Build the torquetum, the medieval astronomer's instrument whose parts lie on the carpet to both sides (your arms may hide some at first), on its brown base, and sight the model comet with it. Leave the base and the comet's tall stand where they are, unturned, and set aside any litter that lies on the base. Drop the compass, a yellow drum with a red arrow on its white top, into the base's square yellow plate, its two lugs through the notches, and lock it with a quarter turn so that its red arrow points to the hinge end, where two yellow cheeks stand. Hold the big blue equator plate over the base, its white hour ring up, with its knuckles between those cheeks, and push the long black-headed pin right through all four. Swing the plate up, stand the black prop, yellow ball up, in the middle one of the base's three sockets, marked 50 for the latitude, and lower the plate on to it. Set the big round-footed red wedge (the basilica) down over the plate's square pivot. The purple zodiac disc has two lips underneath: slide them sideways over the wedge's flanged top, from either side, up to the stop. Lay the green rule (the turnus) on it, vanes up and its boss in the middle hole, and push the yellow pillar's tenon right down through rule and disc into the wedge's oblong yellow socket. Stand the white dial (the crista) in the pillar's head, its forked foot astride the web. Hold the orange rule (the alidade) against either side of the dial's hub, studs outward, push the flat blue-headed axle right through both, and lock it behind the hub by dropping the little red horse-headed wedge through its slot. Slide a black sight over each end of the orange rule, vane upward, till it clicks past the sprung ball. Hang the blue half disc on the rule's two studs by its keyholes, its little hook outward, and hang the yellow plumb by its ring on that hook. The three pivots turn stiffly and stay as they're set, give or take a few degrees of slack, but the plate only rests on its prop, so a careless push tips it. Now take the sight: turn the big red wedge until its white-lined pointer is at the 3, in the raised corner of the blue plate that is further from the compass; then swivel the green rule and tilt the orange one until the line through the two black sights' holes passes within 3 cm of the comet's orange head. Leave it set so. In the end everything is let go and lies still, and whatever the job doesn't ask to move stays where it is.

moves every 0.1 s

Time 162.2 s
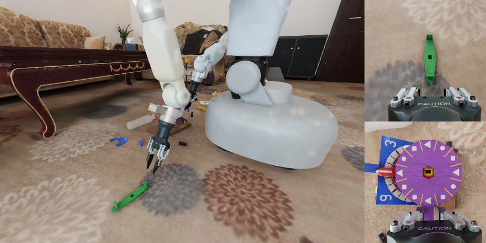C524 R506586492468594487561531573023e588479560 L468602364466587463426499567037e471450379

R495499504
R495499504
R495499504
R495499504
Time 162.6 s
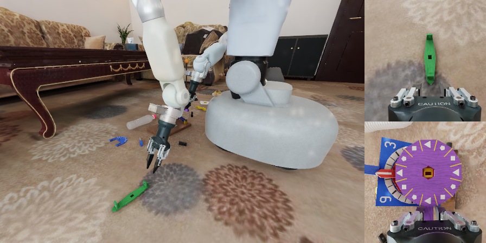C524 R506586492469594486561531573023e588479561 L468602364466587463426499567037e472450379

R495498504
R495498504
R495499504
R495499504
R495499504
R496498504
R496498504
R496498503 L496509495
R496499503 L492517492
R496499503 L493514493e499511516
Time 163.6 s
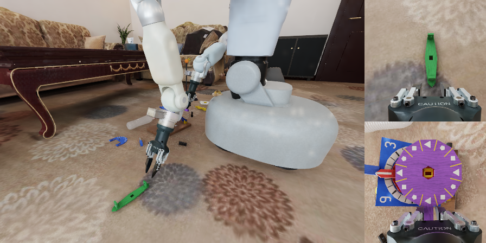C524 R505586492469594486561531573023e588479561 L467605362467587463426500567037e472452380

R496498503 L493511496e498510520
R496499504 L493511495
R496499503 L493511493
R496498503 L496509494
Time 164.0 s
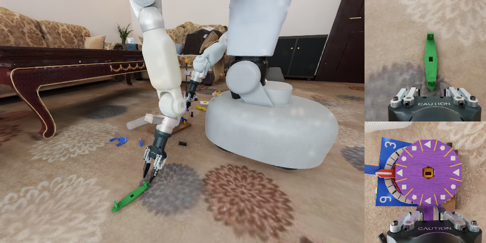C524 R505586492469594486561531573023e588479561 L464610360466587463426499567037e472456385

R496499503 L496507497e499508516
R496499503 L497507499e499507520
R496499504 L495506499
R496499504 L496506496
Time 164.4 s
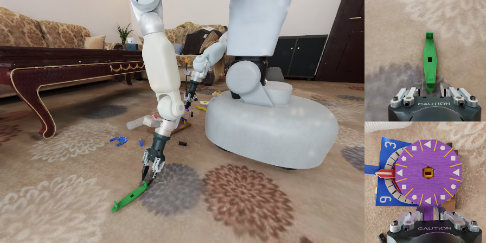C524 R505586492469594486561531573023e588479561 L463613359466587464426499567037e472458390

R496499503 L498507496
R496499503 L498504498499500500463e500506511
R496499503 L499502501499500500463e500503510
R496499504 L498500502500501500475
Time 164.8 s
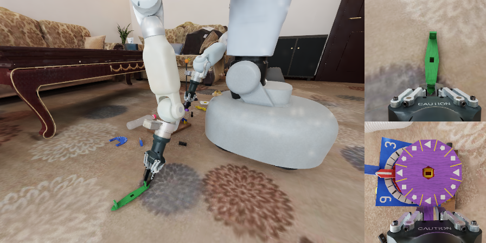C524 R505586492469594486561531573023e588479561 L463614358466586463426500567016e472460392

R496499504 L498500501500500500485
R496499503 L499500501500500500485
R496499503 L498500502500500501485
R496499504 L499500502
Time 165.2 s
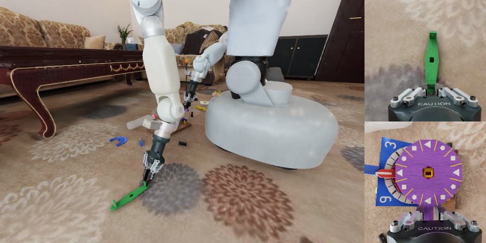C524 R505586492469594486561531573023e588479561 L463614359466586463426500567016e472460392

R496499504
R496499503
R496499503
R496499504
R496499504
R496499503
R496499503
R496499504501500500507 L501488505502498500490
R496499504501500500507 L502477510503496501490
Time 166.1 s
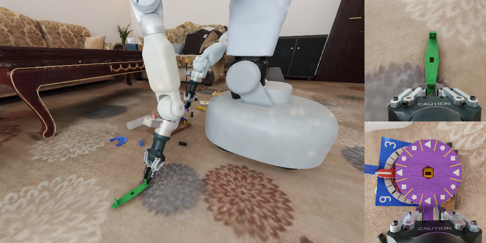C524 R505586492469594486561531573024e588479561 L463613360466587463425499566016e472458391

R502487503501501501506 L503464521509485504490
R509476501 L507458531514476505490e494452475
R521471508502500502500 L507456541516473506490e497451476
R531472514504500502500 L508457547516474505490
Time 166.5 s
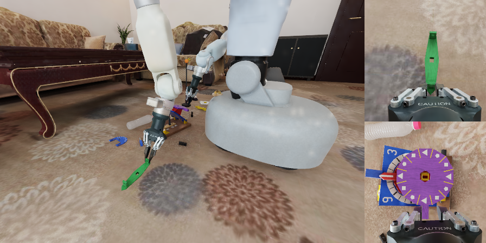C524 R508579495466594489562531573029e592475564 L464596370469590468410484540016e469441382

R537489529508501503500 L511460547516472504490
R537504538509500505500e544493510 L509461550515472504490e507469475
R541516544509501503507e547495506 L509463553515472504490e505474486
R539519544509502502507 L507465555514473504490
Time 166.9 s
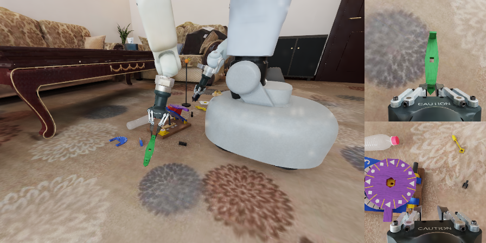C524 R522578515459591505561524575033e610470569 L469579392477594476404473488016e472428370

R535519543509502503505 L509468555514472502490
R537522545509502503500 L508469557514471502490
R536524547509502502500 L507472558514470502490e500493501
R536524548509502501500e531497497 L508475559513469501490e497496507
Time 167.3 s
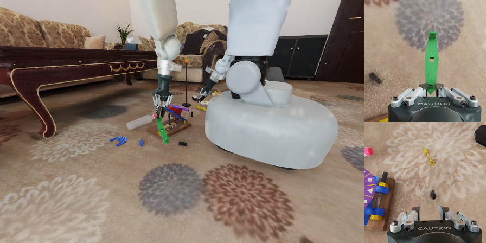C524 R534586535453586519562517577036e621466570 L474567414484598485421478442016e474425366

R534524548509502502500e529499495 L506477559512469501490
R534526549509503502500 L507480560512469500490
R532527550510502502500 L508484559511468498490
R532527550510502502500 L507487560511467497490
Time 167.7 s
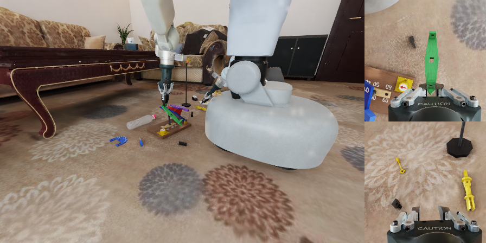C524 R545595556449579532564510576036e629467568 L478559439491600495459492409016e472428372

R532529550510503502500 L505491560510466497490e494521517
R529530550510502502500e511516489 L506495559509465496490e494526519
R521531541509502501500e508521487 L507500560509464494490
R514529537507503501500 L506503560508463494490
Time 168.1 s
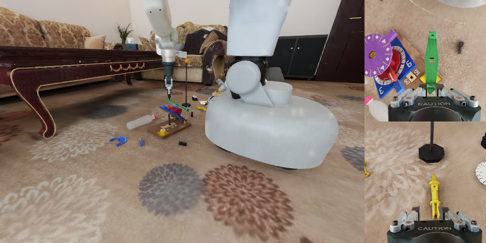C524 R553605575447572545566502575036e632472564 L482558463499600506511506401016e469438381

R505517517503501501500 L505509559508462493490
R505507506 L506514559508462491490
R503503497 L504521553506461489490
R502502496 L503526550505461488490e512555518
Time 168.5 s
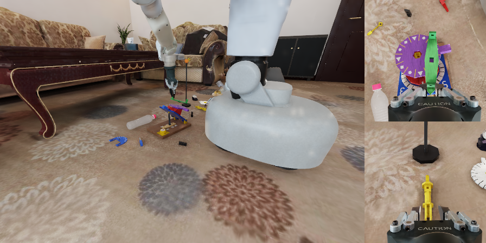C524 R554608579446570547566501575036e632475563 L486564488507598518564509424016e470453391

R502502496e508503496 L499528533503472492490e512545513
R502502496e509503495 L498528519501484495490
R502502497 L496515507500493498490
L497505501
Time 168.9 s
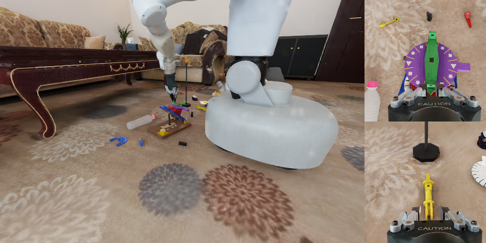C524 R554608578447571546566501575036e633475562 L486572495510597521579505439016e474465395

L497500500
L497500499
L497500499
L497500499
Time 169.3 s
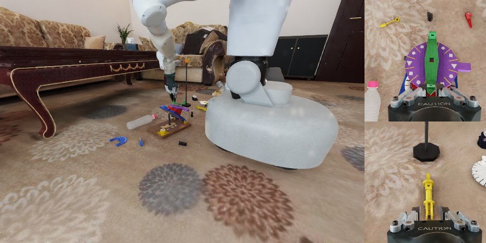C524 R554608578447571546566501575036e633476562 L486572495510597521579505439016e474465395

L498500500
hold
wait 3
L499502499
L498505498500502500490
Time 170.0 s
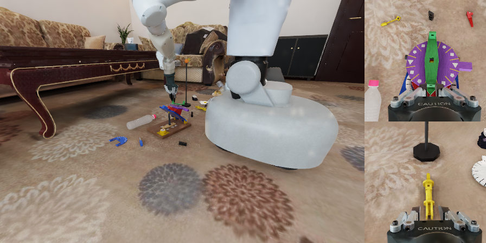C524 R554608578447571546566501575036e633476562 L485572495510597521579505439016e474465395

L499504498
L500503498
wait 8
L500501499
L500502499
